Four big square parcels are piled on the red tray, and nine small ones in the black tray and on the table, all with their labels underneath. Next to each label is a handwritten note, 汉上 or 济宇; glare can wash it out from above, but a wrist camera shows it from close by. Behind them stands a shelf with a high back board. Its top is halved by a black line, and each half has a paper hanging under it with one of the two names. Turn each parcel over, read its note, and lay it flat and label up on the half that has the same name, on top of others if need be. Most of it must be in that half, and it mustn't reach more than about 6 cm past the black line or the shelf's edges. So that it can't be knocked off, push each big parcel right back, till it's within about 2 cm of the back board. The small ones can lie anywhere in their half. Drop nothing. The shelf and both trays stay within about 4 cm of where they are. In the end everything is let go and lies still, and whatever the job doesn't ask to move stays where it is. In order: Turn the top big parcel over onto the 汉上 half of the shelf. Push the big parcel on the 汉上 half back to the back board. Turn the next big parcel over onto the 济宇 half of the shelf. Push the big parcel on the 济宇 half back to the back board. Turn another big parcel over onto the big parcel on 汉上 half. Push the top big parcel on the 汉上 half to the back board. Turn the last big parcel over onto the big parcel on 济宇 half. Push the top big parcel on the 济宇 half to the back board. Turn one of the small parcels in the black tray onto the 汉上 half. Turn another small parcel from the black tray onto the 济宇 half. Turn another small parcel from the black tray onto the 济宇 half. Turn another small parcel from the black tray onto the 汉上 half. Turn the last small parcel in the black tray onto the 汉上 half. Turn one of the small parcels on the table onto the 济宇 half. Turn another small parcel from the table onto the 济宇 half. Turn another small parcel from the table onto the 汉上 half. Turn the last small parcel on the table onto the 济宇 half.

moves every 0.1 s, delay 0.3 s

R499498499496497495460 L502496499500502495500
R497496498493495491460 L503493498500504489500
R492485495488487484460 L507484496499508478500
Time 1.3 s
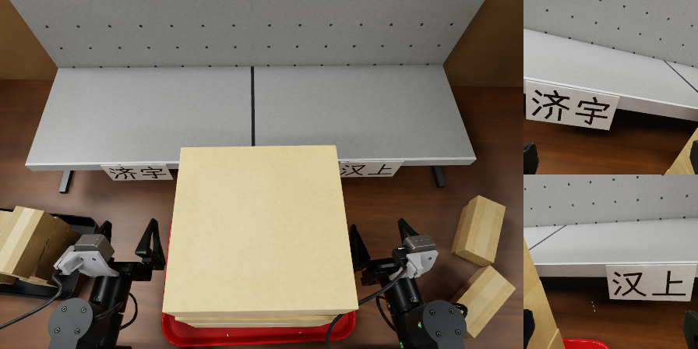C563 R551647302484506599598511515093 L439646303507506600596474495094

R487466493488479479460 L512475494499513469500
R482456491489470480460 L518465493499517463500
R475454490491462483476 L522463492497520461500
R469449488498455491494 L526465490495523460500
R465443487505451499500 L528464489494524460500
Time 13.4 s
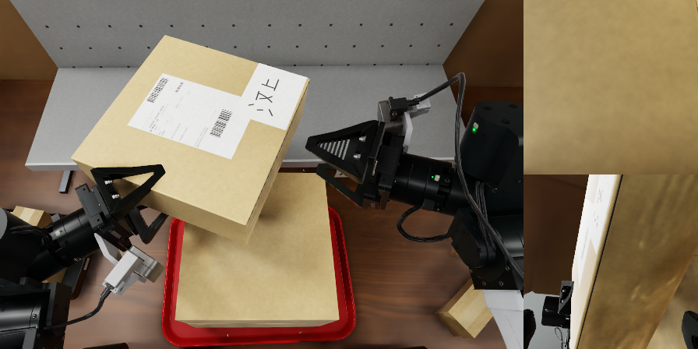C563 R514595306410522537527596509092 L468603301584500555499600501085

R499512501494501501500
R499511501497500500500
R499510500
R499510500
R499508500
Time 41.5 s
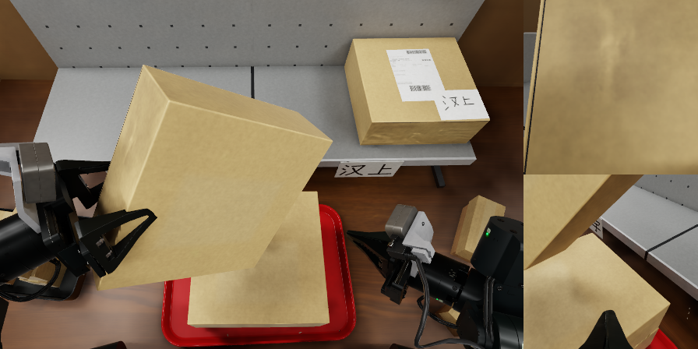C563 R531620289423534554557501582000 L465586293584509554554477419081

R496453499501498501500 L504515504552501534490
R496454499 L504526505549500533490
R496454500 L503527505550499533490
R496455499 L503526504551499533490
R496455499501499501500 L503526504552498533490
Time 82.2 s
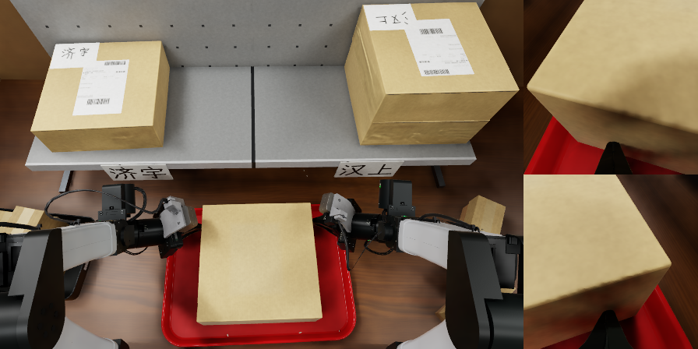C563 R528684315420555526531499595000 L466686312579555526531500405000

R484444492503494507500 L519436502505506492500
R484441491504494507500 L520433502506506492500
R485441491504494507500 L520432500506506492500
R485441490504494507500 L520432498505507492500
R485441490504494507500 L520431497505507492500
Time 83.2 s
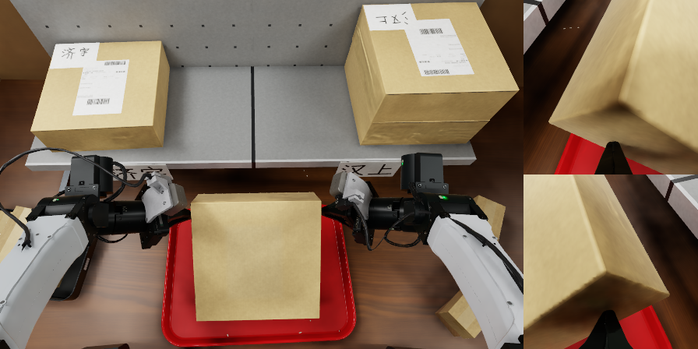C563 R528653310421557524531503595000 L465656309578558525532498405000

R485464484504494508500 L521455488505507491500
R485480484503494508500 L521470487505507491500
R485491485503494508500 L521481488504507491500
R485499482502494508500 L521489485503507491500
R485506479500494508500 L521496483502507491500
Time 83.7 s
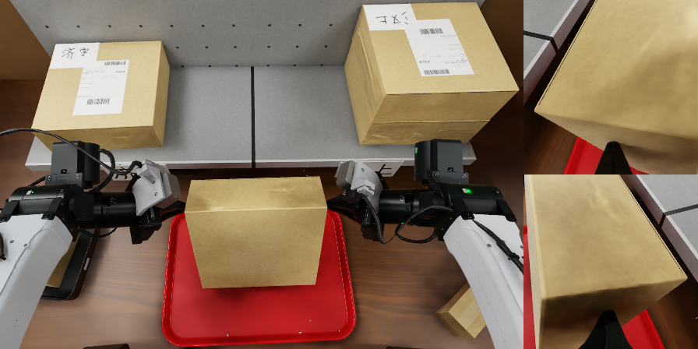C563 R528642309422557525531502595000 L465644308577558526532499405000

R485507475498493508500 L521497481500507491500
R485506474497493508500 L520499480498507491500
R485506476496493508500 L520498481496507491500
R485506477495493508500 L519498482495507491500
R487506479495493508500 L517498484495507492500
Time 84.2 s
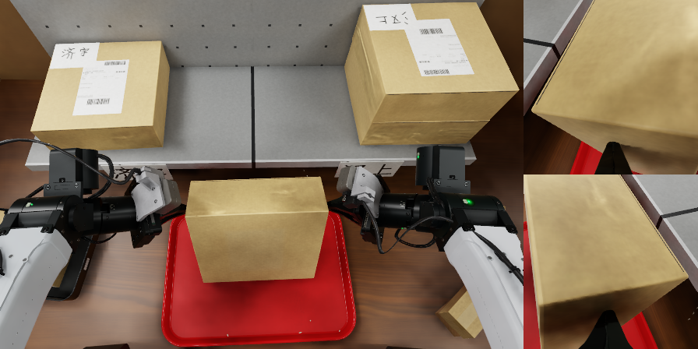C563 R528642308422556528531496595000 L465644307577556529532505405000

R489506479495493508500 L515498484495507492500
R495506480495493508500 L508498485496506492500
R501505481495493507500 L502498486496506492500
R511504485497495506500 L493496489498505493500
R519501492501496504500 L484494495501504496500
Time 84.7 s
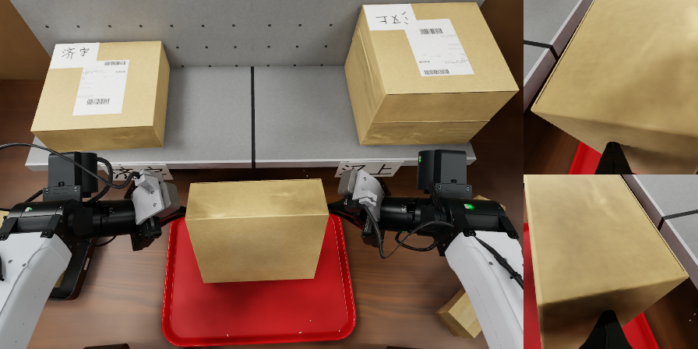C563 R528642307421555528531496595000 L466644306578555529531505405000

R526487497507505504500 L483477503505496499500
R529476499511513503500 L484461510509489501500
R527464494512522504500 L497447508507487504500
R525458488510527507500 L507441505502486505500
R523461484505531511500 L523449504498496512540
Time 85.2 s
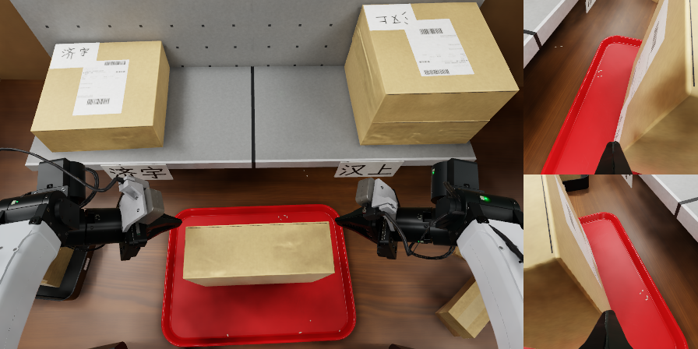C563 R534643302417551524532506595000 L461644302582552524531495405000

R523466485500532515500 L536461501494506518540
R522469485499531518500 L544477500494512525540
R521471486499529519500 L545489503498514529540
R514483489496521517500 L545501503503513531540
R508494492495513514500 L543508504507512531525
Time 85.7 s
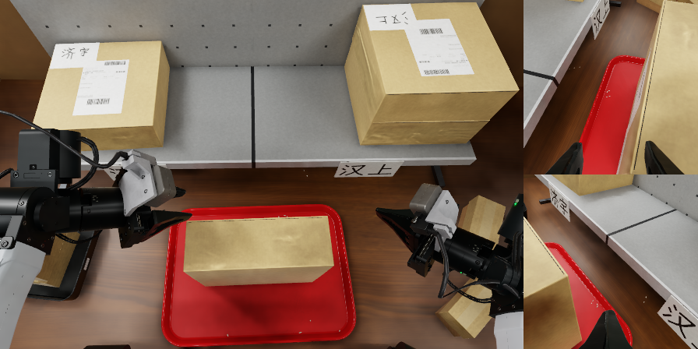C563 R546623299432536563564488576000 L471624302577558525529503404044

R505505497494508511500 L531512504508507526510
R503508498495505507500 L521512507508504521500
R502510498496503505500 L506505508507499514500
R503510499496503503500 L500498507506497509500
R503511499497502502500 L497494506505496505500
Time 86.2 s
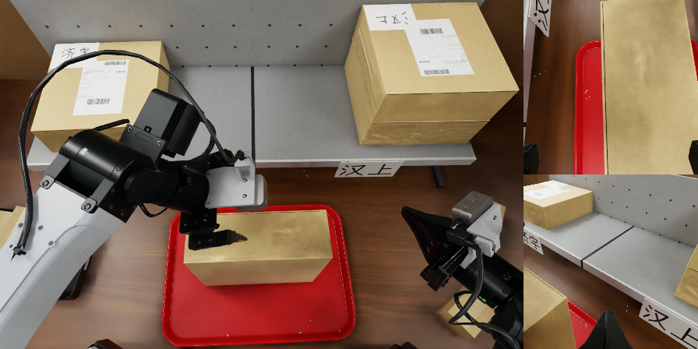C563 R550614296443525578580496560000 L492626300559580508500509400093

R503511499497502501500 L498492504504497503500
R502509499498502501500 L499492503504497503500
R501505499 L500492503503498502500
R501503500 L499494502502498502500
L499497501
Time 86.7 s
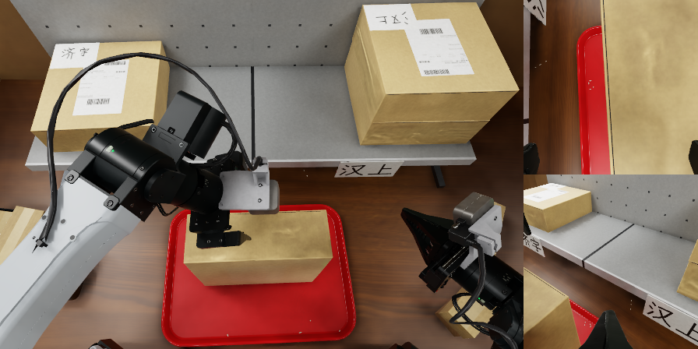C563 R550615295443526578581500559000 L493628301552585510499513401093

hold
hold
hold
hold
L501502494501500500500
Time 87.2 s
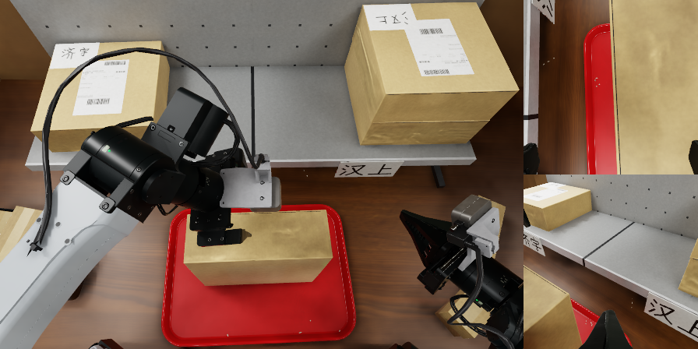C563 R550616295443526578581501558000 L493627302550585513500515401093

L501503489
L501507479503499500500
L499509470505497499500
L498512468505497499500
L496515472504495500500
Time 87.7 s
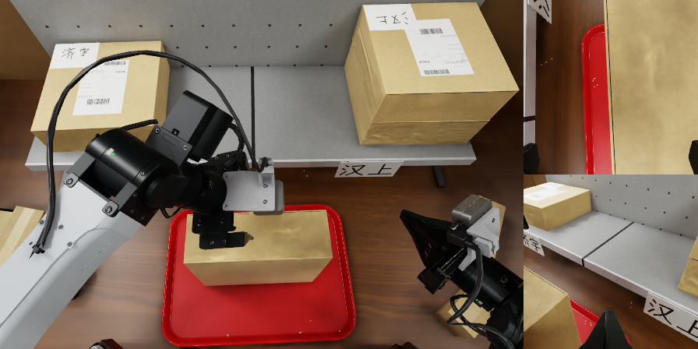C563 R550616295444526579581501558000 L494627300550586513500516401093

L495521487501495501500
L495524499499496501500
L495520510498497501500
L495515514
L495512514
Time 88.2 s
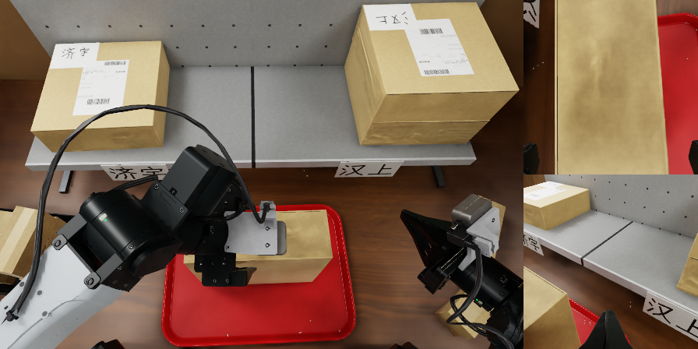C563 R550616295444526579582500558000 L495632290551584519501521402093

L497509511
L498505506
L499503504
L499502503
L499502503
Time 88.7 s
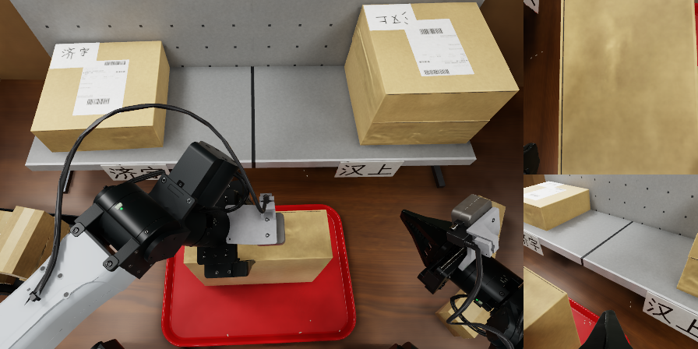C563 R550616295444526579582500558000 L494636294548585519504519402093

L499502503
L499502503
L500503501
L500504500
L499504499
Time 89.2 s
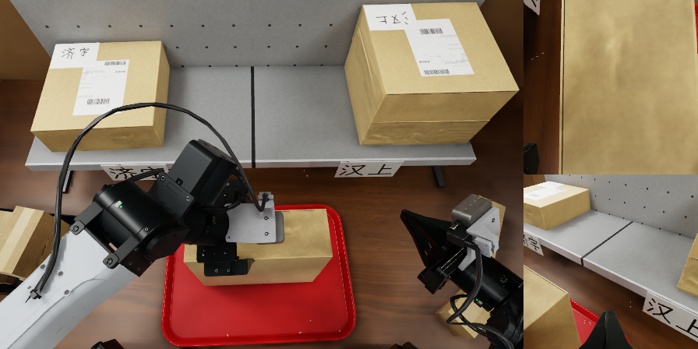C563 R550616295444526579582500558000 L494636295549585519504520402093

L499504499
L499503499
L499502500
hold
hold
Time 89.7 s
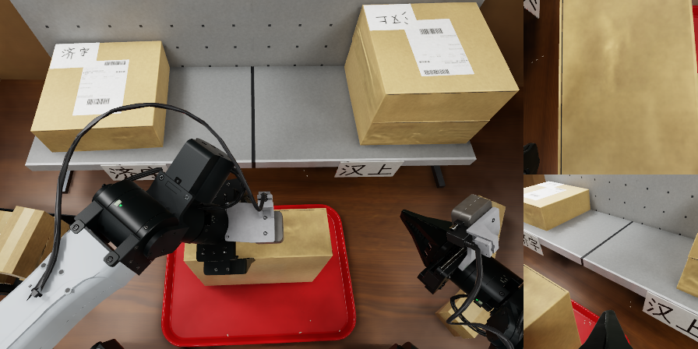C563 R550616295444526579582500558000 L494636295551584518503519402093

hold
L499502501
L499505501
L499510500
L499514500
L498512499499500500500
L498508499498500500500
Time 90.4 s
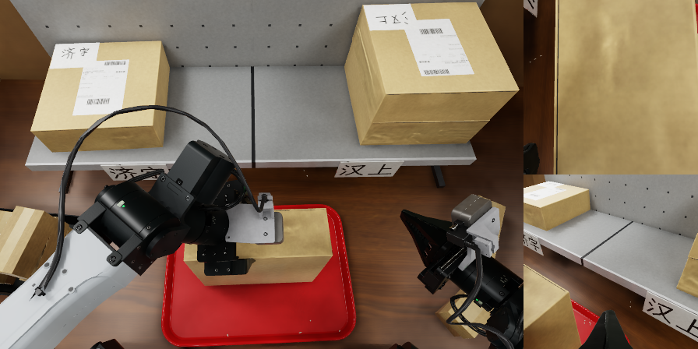C563 R550616295444526579582500558000 L494638295551584518503519402093

L499504498495500500500
L500504497491500499500
L501505494487500499500
L503502493486500498500
L506494494490501496500
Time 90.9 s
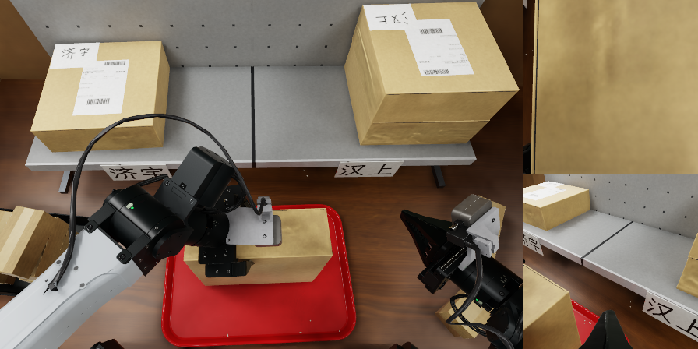C563 R550616295444526579582500558000 L494643294550586515503516401093

L507490496494501495500
L506489498496501495500
L506489499498500496500
L506489500499500497500
L505489499
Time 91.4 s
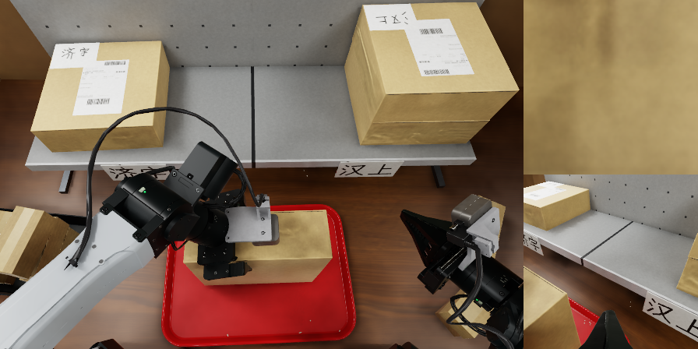C563 R550616295444526579582500558000 L493647292548588503503501400093

L505489500500500497460
L504492499499501498460
L503495499499500498460
L504495499500500498460
L503495499501500498460
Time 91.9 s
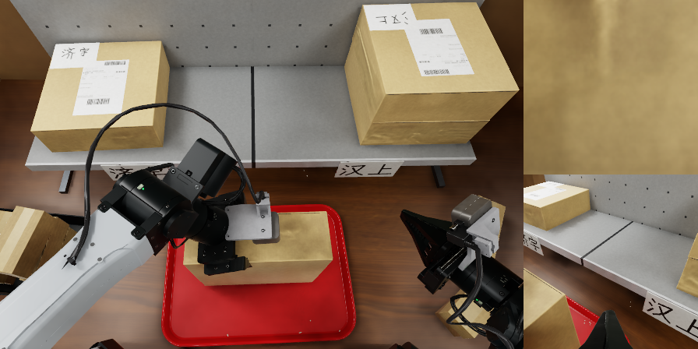C563 R550616295444526579582500558000 L493645292549587502503500400081

L503495500
L502495500
L502495500
L502496500
L501496501
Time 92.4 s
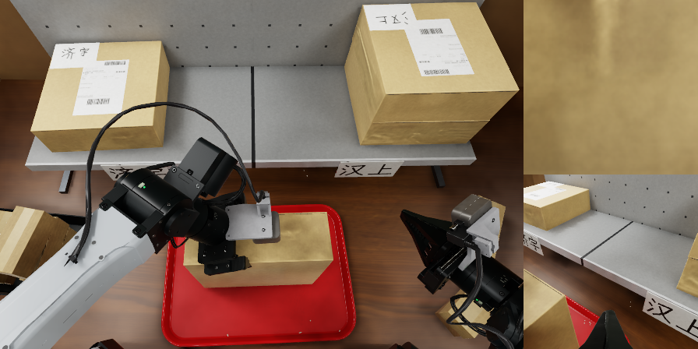C563 R550616295444526579582500558000 L493645292549587501504499400081

L500497501
L500497501
L500498500
L500498500
hold
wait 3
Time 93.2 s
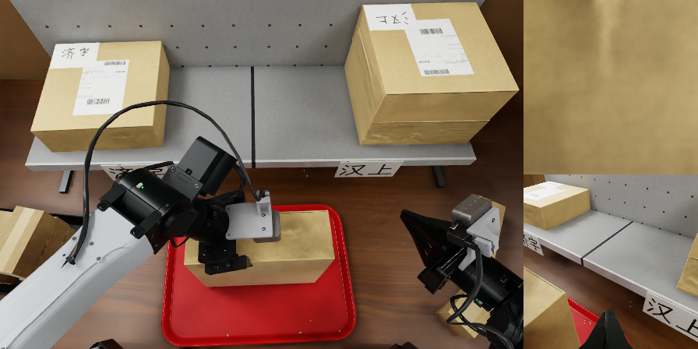C563 R550616295444526579582500558000 L494644292550586502504500400081

R498497499 L500496500
R496493498500498500500 L500491500
R493487497500497500500 L499476498502502499490
R490479496500496499500 L497465495503503498490
R488472496502494498500 L493456488514509491490
R488470496502494498500 L489451481525515484490
R489472497502494498500 L485454475535520481490
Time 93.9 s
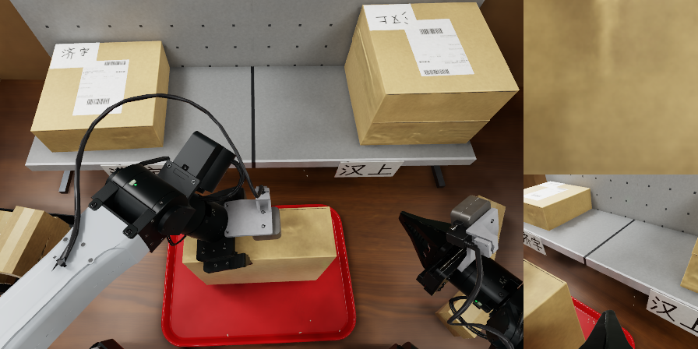C563 R549616295443527578581503558000 L493639292551586503504501400081

R488472496503493498500 L482467474538522482490
R488472496503493498500 L481484480540520488490
R487471496503493498500 L483493487541518491490
R487471495503492498500 L483499495544514496490
R487472495502493499500 L484503501546511498490
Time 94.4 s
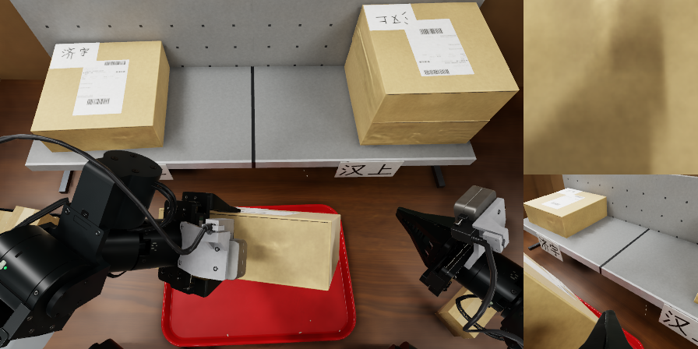C563 R545607293437527573577503564000 L488616285574563525493544410081

R487472496503492498500 L484509510547508503490
R486472495503492499500 L483513516547505506490
R487472495502492499500 L483514522547502510490
R487473494502493499500 L483517527545500512490
R487472495503492499500 L485517528541499514490
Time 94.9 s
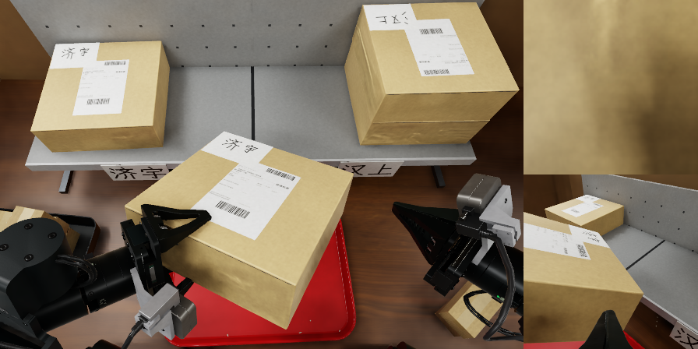C563 R540598291431527567570502571000 L480609284584526548494592460081

R487473494502492499500 L485518528537498515490
R487473494502492499500 L490519520523499512490
R488473495502492499500 L494522516510498509490
R487473494503492499500 L497521512501498505490
R487473494503492499500 L496517511499497503490
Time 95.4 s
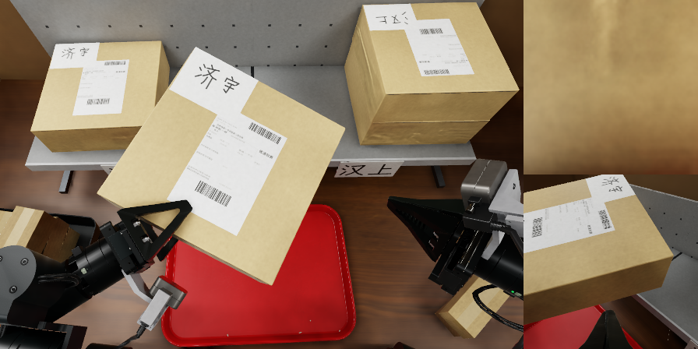C563 R535590289425527560563503578000 L474607294582498557485596525081

R489477494503493499500 L495517511498496502490
R491480495502494499500 L495517512497496502490
R494487497502496499500 L495517513496495502490
R496491498502497499500 L495514511497496501490
R498493498 L496509508498496501490
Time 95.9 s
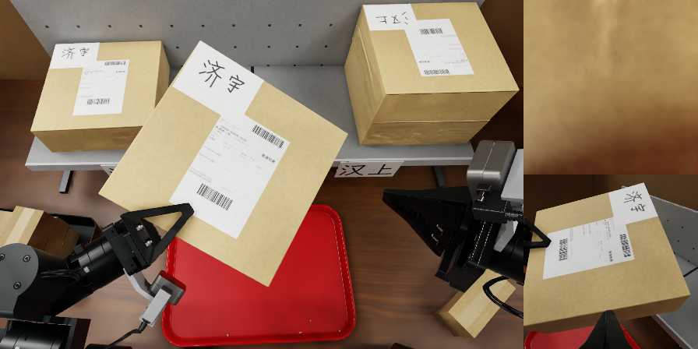C563 R530581287419526553555502583000 L474608294584497555482593533081

R498493498 L497504505499497500490
R498493499503499499500 L498500503
R498494498503499499500
R499495498
R499496499
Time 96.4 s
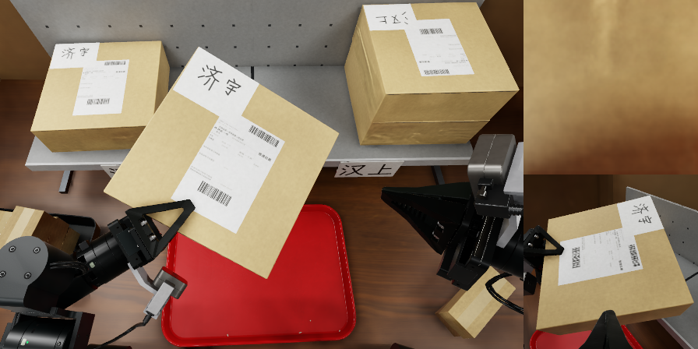C563 R530580287418527551553503584000 L473612297582500557479593530081

hold
hold
hold
hold
L491500506499496499490
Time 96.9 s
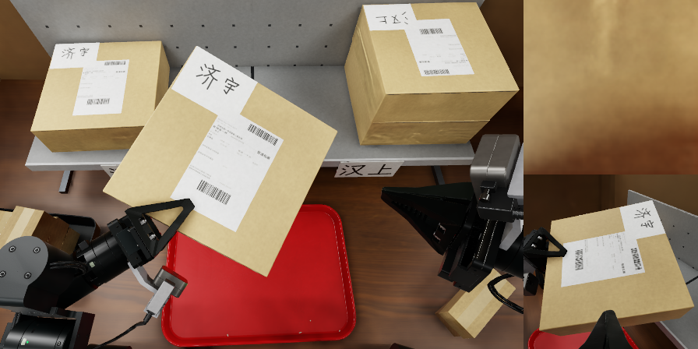C563 R529578287418526551553500585000 L473612297582500557479593530081

L481501511497492498490
L463501522495486496490
L452502529493483494490
L445502532492483492490
L446502531492486491490
L448499530493490490490
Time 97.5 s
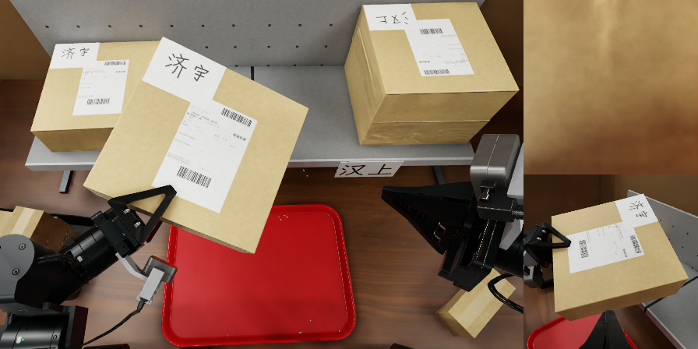C563 R529578287418526551553500585000 L463612303572500569476594525081

L449495529494492490490
L449490529496495490490
L449485530497496491490
L450483531498499491490
L450485531498501491490
